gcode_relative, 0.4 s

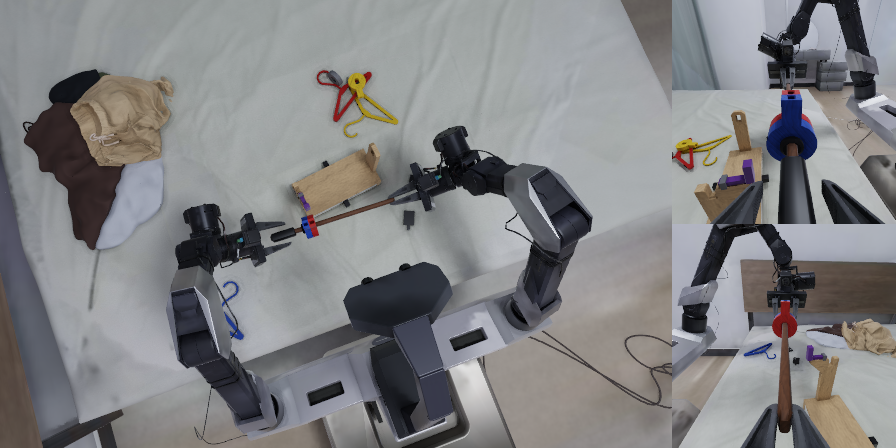R 327 -119 268, 3 92 -40, 100 -4 -1, 10. L 339 153 265, -3 -89 -46, -100 4 0, 43. Camera 173 82 1302, 14 -5 -99, -34 -94 0

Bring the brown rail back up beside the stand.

T1 G91 G1 X0.0 Y0.0 Z0.0 A0.0 B0.0 C0.0 S0.0
T2 G91 G1 X-0.6 Y-7.2 Z-2.8 A0.0 B0.0 C0.0 S44.2
